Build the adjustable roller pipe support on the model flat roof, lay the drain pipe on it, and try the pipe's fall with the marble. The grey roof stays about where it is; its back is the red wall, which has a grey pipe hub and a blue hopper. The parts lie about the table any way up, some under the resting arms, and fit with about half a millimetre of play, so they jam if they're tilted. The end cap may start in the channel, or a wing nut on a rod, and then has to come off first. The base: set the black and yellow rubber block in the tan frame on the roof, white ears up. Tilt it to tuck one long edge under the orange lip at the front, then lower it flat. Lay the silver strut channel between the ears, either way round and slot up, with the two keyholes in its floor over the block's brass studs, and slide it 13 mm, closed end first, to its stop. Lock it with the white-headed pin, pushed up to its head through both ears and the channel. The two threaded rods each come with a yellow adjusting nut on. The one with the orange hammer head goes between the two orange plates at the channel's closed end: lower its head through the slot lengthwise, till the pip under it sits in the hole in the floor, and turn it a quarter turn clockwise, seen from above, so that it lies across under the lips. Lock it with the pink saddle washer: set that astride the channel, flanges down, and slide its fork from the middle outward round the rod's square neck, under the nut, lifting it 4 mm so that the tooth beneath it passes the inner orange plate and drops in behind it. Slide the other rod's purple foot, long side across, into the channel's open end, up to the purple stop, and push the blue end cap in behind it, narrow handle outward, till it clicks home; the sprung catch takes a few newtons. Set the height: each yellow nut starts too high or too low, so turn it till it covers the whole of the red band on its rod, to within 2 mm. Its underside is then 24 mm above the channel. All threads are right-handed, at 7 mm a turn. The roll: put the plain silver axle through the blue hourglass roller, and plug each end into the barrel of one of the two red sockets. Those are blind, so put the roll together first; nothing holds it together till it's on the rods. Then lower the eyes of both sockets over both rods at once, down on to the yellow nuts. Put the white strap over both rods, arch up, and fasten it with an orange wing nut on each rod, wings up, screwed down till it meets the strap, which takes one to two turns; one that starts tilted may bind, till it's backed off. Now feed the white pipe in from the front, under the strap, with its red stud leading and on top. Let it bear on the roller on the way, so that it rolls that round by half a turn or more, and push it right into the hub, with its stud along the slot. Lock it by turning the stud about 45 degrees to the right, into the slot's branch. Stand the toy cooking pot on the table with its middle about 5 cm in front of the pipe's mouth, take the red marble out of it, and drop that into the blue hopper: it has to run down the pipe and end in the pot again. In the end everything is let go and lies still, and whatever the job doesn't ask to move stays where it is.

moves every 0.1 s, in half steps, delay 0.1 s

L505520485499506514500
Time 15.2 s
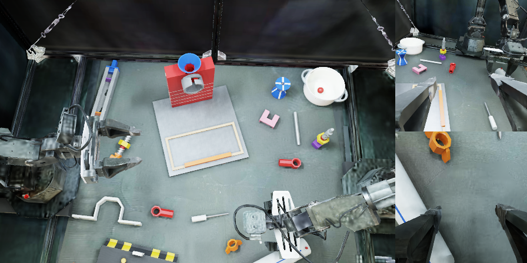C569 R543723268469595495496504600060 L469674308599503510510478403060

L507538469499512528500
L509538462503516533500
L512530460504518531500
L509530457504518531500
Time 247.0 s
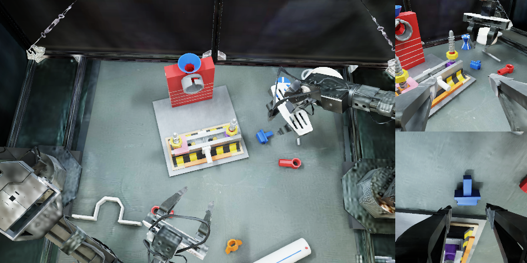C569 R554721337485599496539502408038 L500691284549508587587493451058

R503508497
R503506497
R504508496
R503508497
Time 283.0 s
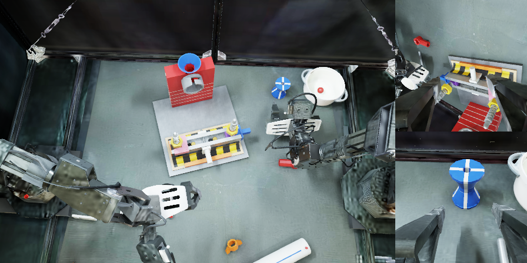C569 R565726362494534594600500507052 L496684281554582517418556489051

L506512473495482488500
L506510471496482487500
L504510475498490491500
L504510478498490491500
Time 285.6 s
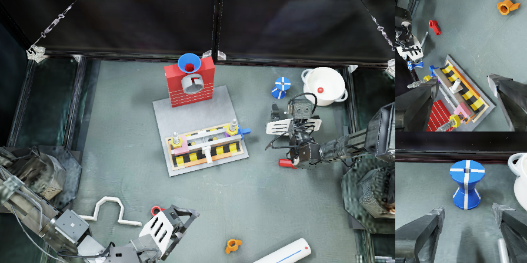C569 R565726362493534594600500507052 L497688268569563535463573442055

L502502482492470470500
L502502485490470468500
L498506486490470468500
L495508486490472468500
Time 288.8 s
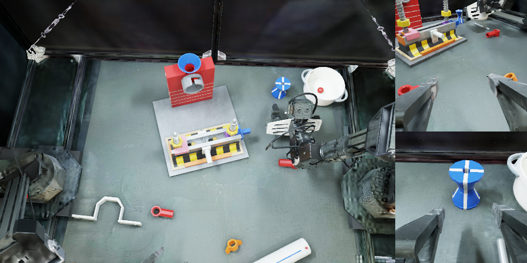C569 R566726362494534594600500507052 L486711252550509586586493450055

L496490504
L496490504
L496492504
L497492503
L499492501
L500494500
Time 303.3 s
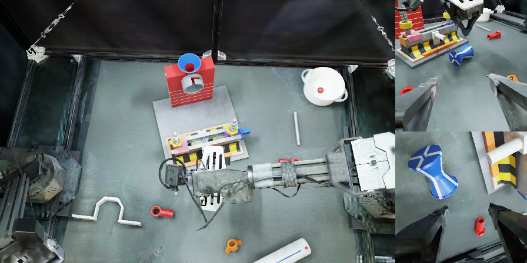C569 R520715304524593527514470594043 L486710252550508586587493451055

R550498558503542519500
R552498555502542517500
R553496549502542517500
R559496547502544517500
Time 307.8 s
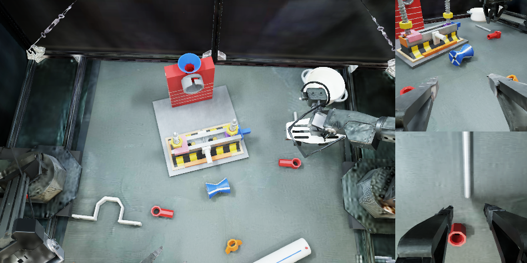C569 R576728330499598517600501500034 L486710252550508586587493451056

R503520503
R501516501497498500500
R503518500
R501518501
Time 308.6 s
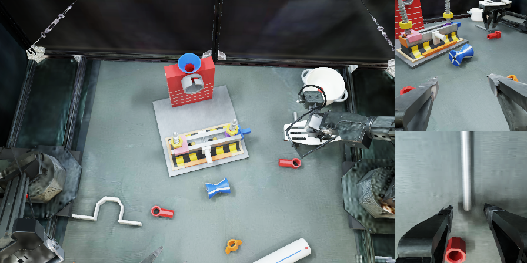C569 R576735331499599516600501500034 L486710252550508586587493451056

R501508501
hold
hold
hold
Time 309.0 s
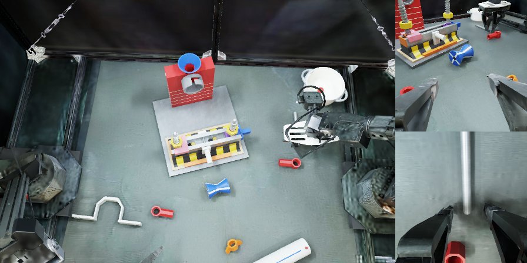C569 R576736331499599516600501500034 L486710252550508586587493451056

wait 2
R500500500503500500466
R500500500501500501466
R499498499500500500480
R499498499500500500493
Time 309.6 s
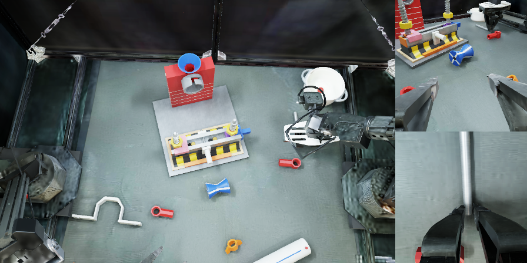C569 R577736331499599517600501500007 L486710252550508586587493451056

R497498500501500501493
R497498500501500501493
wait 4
R486474499501492501493
R476450497503486503493
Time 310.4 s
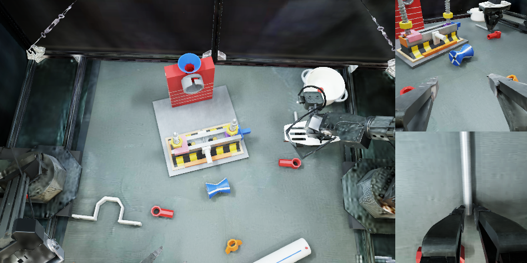C569 R577735331498599517600502501007 L486710252550508586587493451056

R468448494504474502493
R465458491504468502493
R474480486501464499493
R480496483497462494493
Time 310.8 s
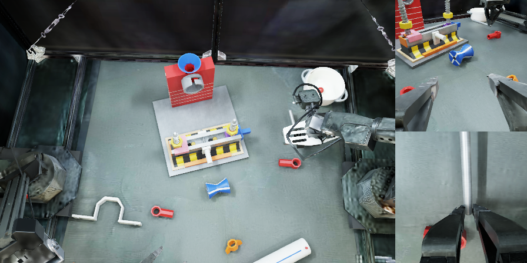C569 R573729329496598518598501519007 L486710252550508586587493451056

R478498488497460494493
R474498489497458494493
R469494490497458497493
R468494491497458497493
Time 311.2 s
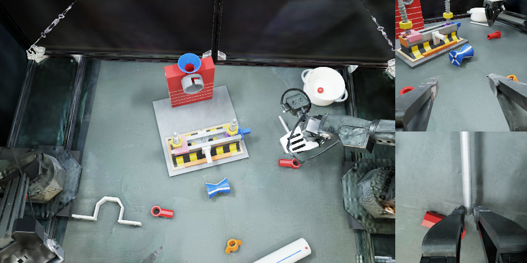C569 R571728326495599515591498540007 L486710252550508586587493451056

R472492490496460496493
R472492490496458496493
R472486487496458498493
R474486483496458498493
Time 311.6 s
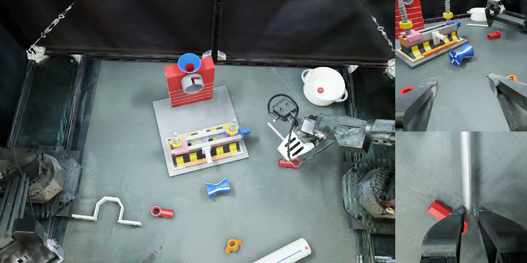C569 R568727324495599511575496566007 L486710252550508586587493451056

R474484480496458498493
R474482477496458501493
R472482475496458501493
R470482473497460503493
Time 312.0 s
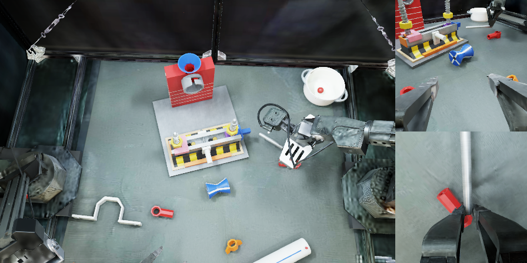C569 R565726320494600507555497584007 L486710252550508586587493451056

R466486471498458504493
R465492473497458506493
R460494474497458506493
R454496477498458507493
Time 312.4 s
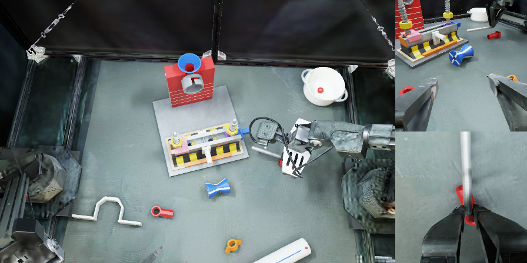C569 R562725315492600504534499594007 L486710252550508586587493451056

R456502475498458507493
R457504477498458507493
R463506477498460507493
R463504477497460508493
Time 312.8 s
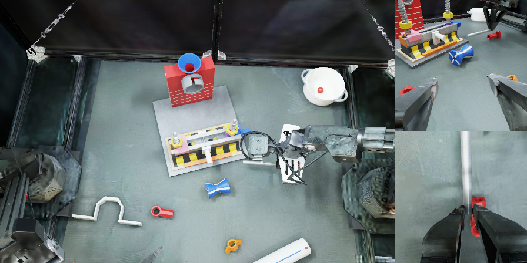C569 R556726311489599500504501600007 L486710252550508586587493451056

R464498476498458510493
R464494476498458510493
R467502479500468508493
R468508483500478508493
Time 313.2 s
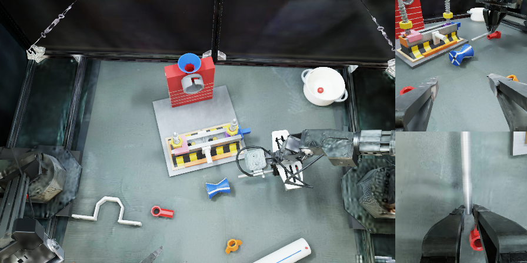C569 R552726307485599496479501598007 L486710252550508586587493451056

R471510486501484507493
R479512492500492503493
R483512494
R486512499
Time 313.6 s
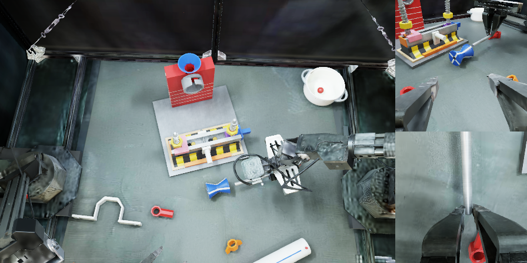C569 R550729305484599495473500596007 L486710252550508586587493451056

R486512499
R487512498497500500493
R489510497
R489504499
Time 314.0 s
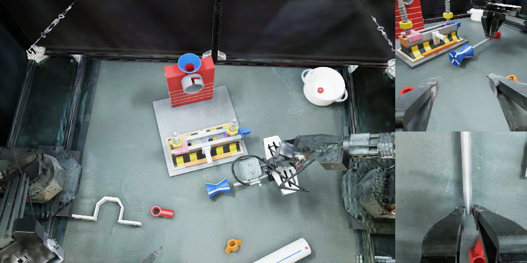C569 R550731305485599495474501596007 L486710252550508586587493451056

R487500501
R487498501
R487498501
R487498501
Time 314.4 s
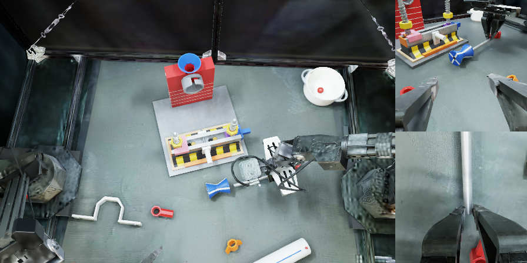C569 R549731305484599495474501596007 L486710252550508586587493451056

R490498501
R494498500
R496498501
hold
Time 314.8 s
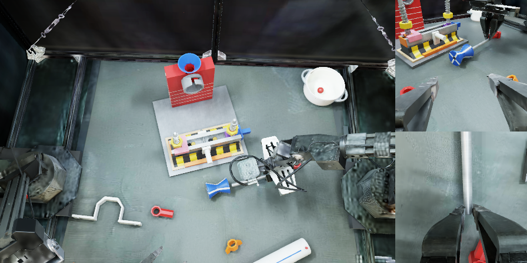C569 R548731305484598494474501596007 L486710252550508586587493451056

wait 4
L504528502502510509500
L508558503503520516500
L510572502506528522500
L508576500506532524500
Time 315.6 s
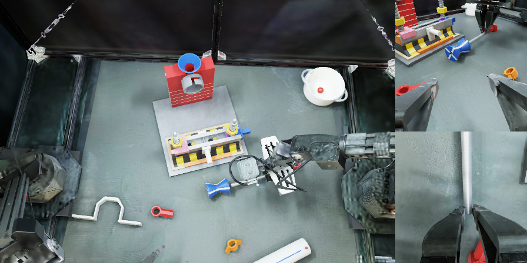C569 R548731305484598494473501596007 L487715253555511583583498445056

L513570499502534526496
L518564499497534527500
L523546495492532526494
L527526491487528525500
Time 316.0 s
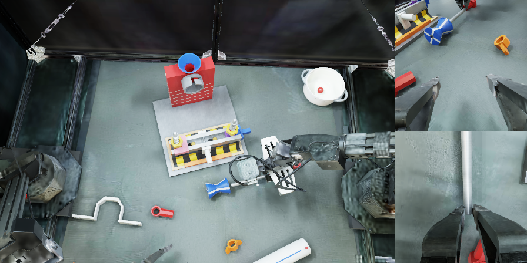C569 R548731305484598494473501596007 L489727252570522568568510427051

L533514495483526526494
L537508496480526529500
L541500501479526530495
L542496502477524529500
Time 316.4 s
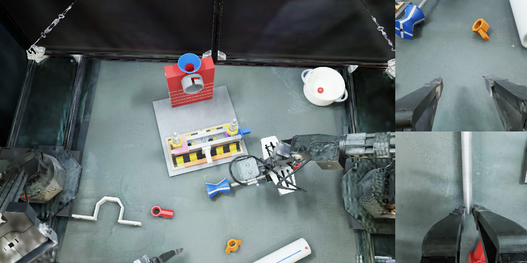C569 R548731305484598494473501596007 L495729250574539554554512417045

L543494512477524529495
L543494518476524530500
L541494525476524530494
L538496527476524527500
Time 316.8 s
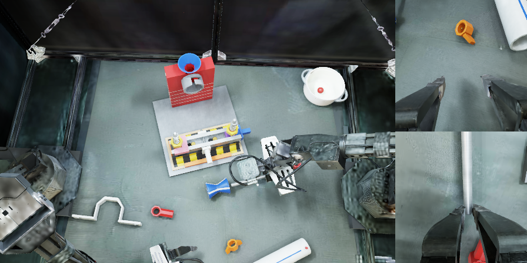C569 R548731305484598494473501596007 L503727252572561533535509407038

L537496529473526524494
L534498529473528521500
L533498530472528517495
L531500528468528513500
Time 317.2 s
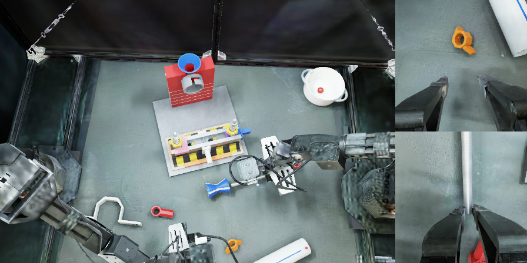C569 R548731305484598494473501596007 L509727258566574512517501401032

L530498527467530503495
L530496530463528495500
L523498522467522487495
L523500520468518486500
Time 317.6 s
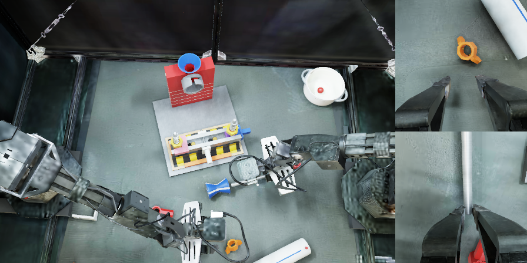C569 R548731305484598494473501596007 L514727263566574486499483401026

L511502506481510485500
L497504494485510489500
L493506495489502485500
L501502510491492481500
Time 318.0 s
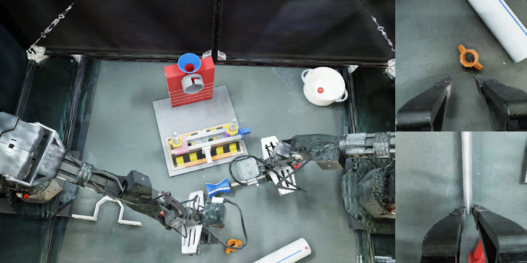C569 R548731305484598494473501596007 L515727264569567474487477404025

L500498527489488470500
L481502533492482464500
L464504535499478463500
L451508544507470469500
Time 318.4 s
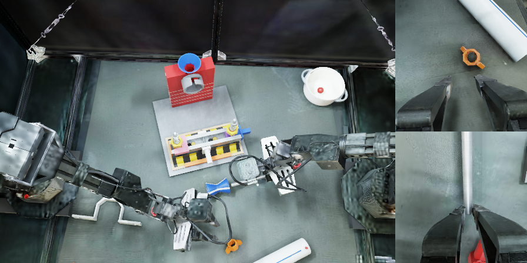C569 R548731305484598494473501596007 L512727269582552478488478403025

L441510548514468474500
L456510540511474485500
L459510550512472489500
L456512564516468491500
